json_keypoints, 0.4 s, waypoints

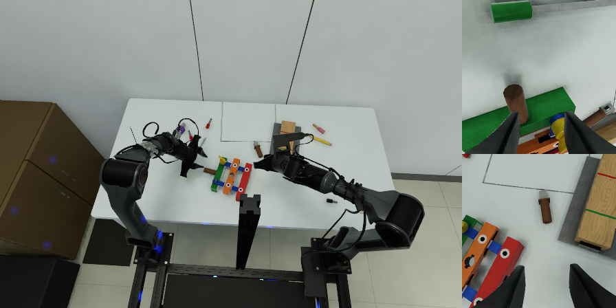R 273 -99 193, 57 15 -81, 20 -98 -4, 37. L 319 165 77, 17 -50 -85, 89 -29 35, 36. Camera -179 21 1016, 49 3 -87, 4 -100 -1
{"right": {"points": [204.7, -117.5, 290.5, 267.1, -71.3, 194.7, 278.6, -126.7, 192.2]}, "left": {"points": [298.4, 225.7, 178.8, 344.1, 157.3, 87.1, 293.7, 173.6, 67.3]}}

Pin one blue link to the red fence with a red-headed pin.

{"right": {"points": [206.7, -139.1, 290.3, 266.6, -95.1, 191.8, 280.1, -150.4, 191.8]}, "left": {"points": [301.4, 228.4, 169.9, 371.3, 178.0, 81.7, 329.2, 202.9, 52.5]}}
